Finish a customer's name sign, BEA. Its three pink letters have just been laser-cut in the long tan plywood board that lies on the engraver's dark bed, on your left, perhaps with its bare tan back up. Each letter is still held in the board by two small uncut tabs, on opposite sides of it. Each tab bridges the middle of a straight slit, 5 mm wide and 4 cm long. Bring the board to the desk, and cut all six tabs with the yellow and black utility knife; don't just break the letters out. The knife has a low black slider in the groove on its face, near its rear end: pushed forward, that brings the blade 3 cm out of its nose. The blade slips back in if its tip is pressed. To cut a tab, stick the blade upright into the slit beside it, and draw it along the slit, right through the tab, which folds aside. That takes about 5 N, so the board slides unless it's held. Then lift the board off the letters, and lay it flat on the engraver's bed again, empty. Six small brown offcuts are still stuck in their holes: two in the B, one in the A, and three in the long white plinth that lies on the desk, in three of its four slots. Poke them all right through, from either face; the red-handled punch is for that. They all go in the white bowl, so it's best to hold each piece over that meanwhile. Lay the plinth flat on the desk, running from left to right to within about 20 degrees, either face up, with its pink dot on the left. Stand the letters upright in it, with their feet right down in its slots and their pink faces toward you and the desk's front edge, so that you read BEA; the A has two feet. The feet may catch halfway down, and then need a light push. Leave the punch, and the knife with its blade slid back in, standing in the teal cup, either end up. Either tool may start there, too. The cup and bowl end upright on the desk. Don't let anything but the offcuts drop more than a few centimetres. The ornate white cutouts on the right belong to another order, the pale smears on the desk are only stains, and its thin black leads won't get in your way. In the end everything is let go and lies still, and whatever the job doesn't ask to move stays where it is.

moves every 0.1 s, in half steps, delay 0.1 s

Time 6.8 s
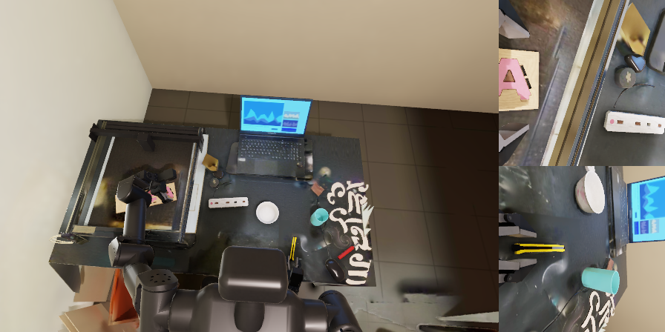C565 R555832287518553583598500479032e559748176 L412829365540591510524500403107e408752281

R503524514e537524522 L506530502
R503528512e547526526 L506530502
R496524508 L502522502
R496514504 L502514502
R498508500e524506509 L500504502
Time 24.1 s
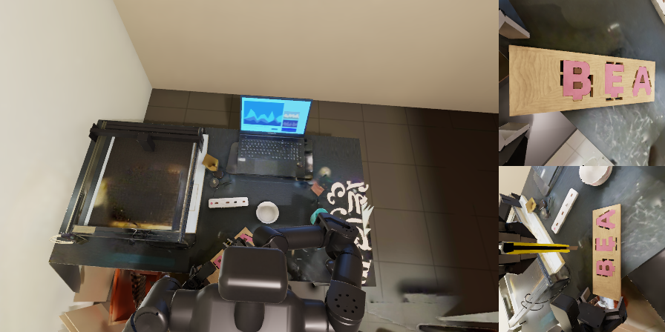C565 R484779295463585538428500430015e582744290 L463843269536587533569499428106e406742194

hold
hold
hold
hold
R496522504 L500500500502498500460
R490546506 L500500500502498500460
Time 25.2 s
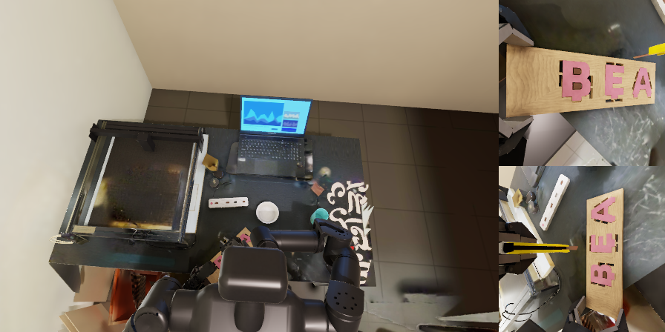C565 R479803301462584538428500430015e580750285 L463843270535587534570500428093e407743194

R500538498
R500518498
R500508500
hold
hold
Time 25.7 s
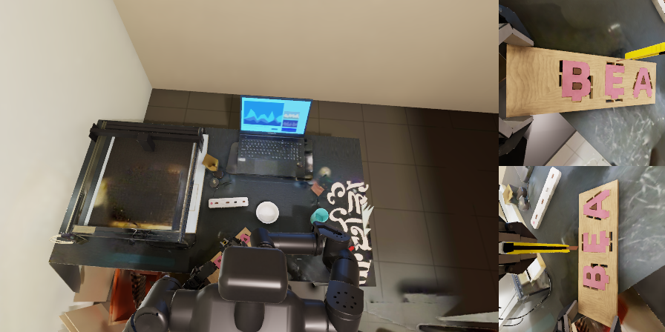C565 R479808300463585538428500430015e579752284 L463843270535588534570500428093e407743194

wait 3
L500502498
L500504498
L500504498
L500504498
L500504498
L500504498
L500504498
L500504498
L500504498
L500504498
R502510500 L500504498
R504522502498500498490 L500504498
R506518498 L500504498
R504506498 L500504498
L500504498
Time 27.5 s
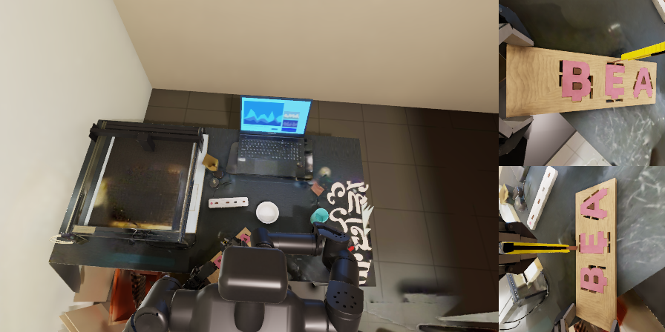C565 R479810301464585537428500431015e579752283 L463843270535588534570500428093e407743194

L500504498
L500504498
L500504498
L500504498
L500504498
L500504498
L500504498
R500504500 L500504498
R500508500 L500504498
R500510502 L500504498
R502510502 L500504498
R500508502 L500504498
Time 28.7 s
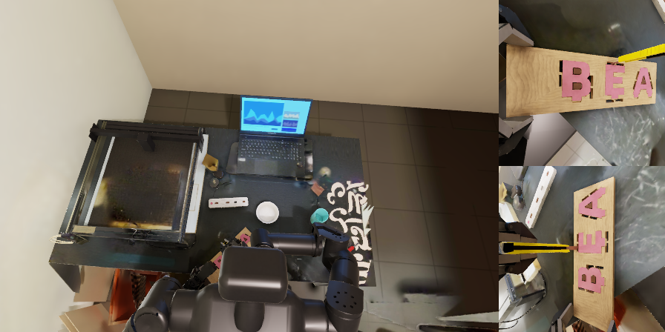C565 R479812300463585537428500430015e579753283 L463843270535588534570500428093e407743194

R500510502 L500504498
R504508508 L500504498
R508506510 L500504498
R515504515 L500504498
R517502519 L500504498
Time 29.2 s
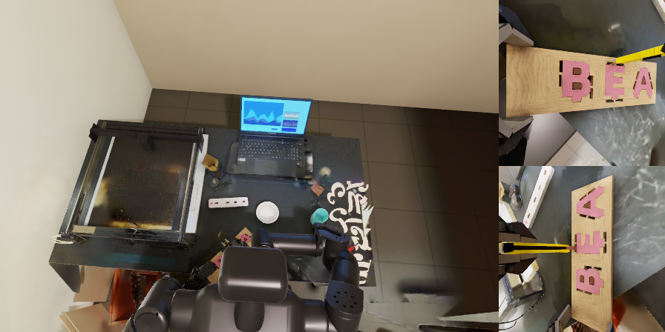C565 R480813301463585537429499430015e580753283 L463843270535588534570500428093e407743194

R517500521 L498504498
R519500523 L498504498
R517496523 L498504498
R511492519 L498504498
R505482512 L498504496
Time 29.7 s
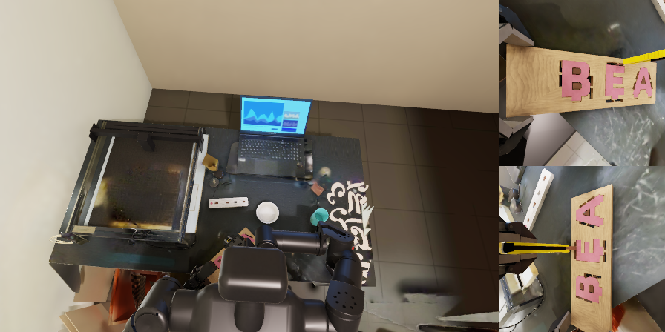C565 R483813304464586536429499430015e583751283 L463843270535587534569500428093e407743194

R502472508 L498504496
R524452495 L498504498
R543436482 L498504498
R542468452 L498504496
R530504426 L498504496
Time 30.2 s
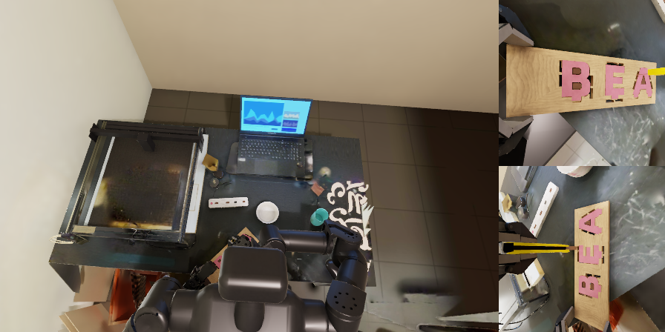C565 R489803300464585538428501431015e588750282 L463843270535587534569500428093e407743194

R514536423 L498504498
R501546442 L498504498
R500534470 L498504496
R503522488 L498504496
R502508504 L498504498
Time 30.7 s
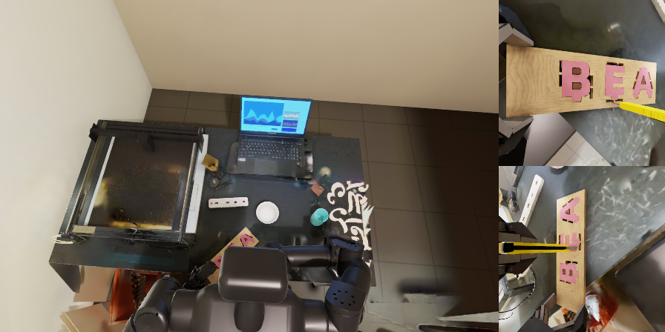C565 R491810288463585537429500430015e591754275 L463843270535587534569500428093e407743194

R502504502 L498504498
L498504496
L498504496
L498504498
L498504498
L498504496
L498504496
L498504498
L498504498
R500504500 L498504496
R500506500 L498504496
R500508500 L498504498
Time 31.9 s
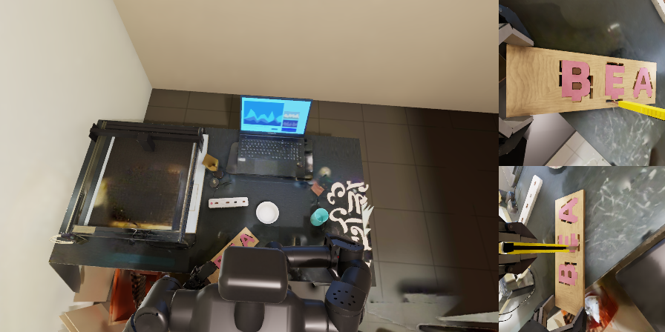C565 R491811288464585537428500430015e592754275 L463843270535587534569500428093e407743194

R500508500 L498504498
R500508498 L498504496
R500508498 L498504496
R504506504 L498504498
R508504508 L498504498
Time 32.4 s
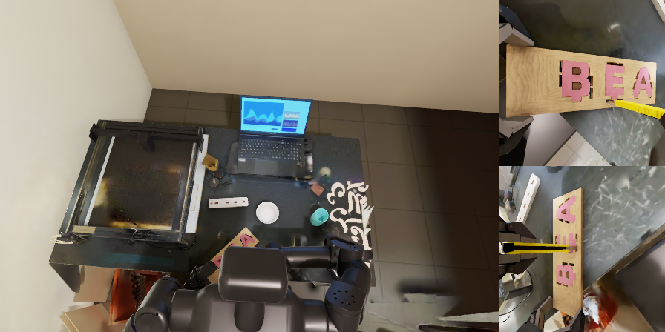C565 R491813288463585537428499430015e592754274 L463843270535587534569500428093e407743194

R513502513 L498504496
R515500517 L498504496
R517498519 L498504498
R521498521 L498504498
R519494519 L496504496
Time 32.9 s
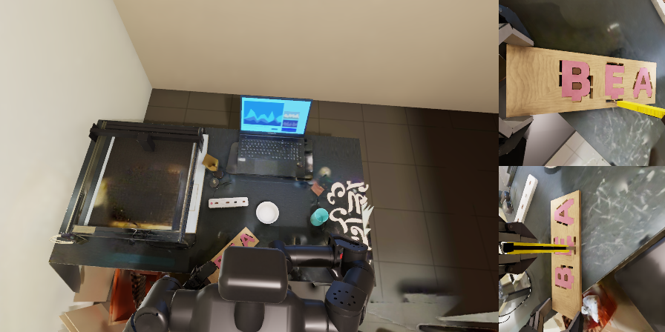C565 R493813289462586535429497430015e594753274 L463843270535587534569500428093e407743194

R517490517506504496490 L494504496
R515484515506500496490 L494504496
R508478508 L494504496
R507468512502472502490 L494504496
R511464523502448504490 L494504496
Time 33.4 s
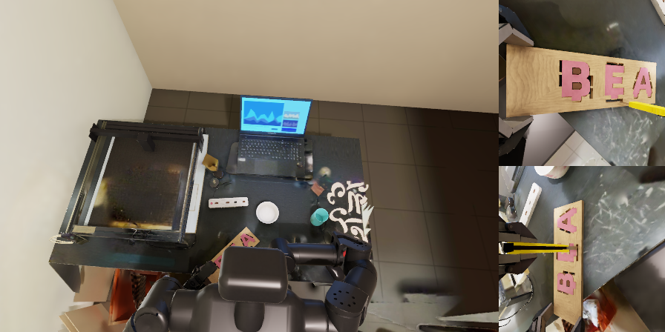C565 R496810291462586535432499427015e597749276 L464843270535587534569500428093e407743194

R518466543506438502490 L494504496
R516472543506430502490 L494504496
R512484539506426500490 L494504496
R508494534506424498490 L494504496
R504506530504424496490 L494504496
